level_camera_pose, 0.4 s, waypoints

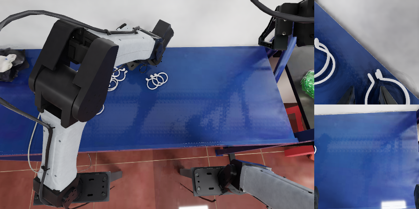R 265 252 232, -2 89 45, 100 1 2, 98. L -103 537 405, -57 64 51, 67 0 74, 27. Camera 556, 3 94 35, 100 -3 0
R566563308498589545600501502098 L474634351443564551567500574027

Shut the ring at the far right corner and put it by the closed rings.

L474635351444565551567500574026
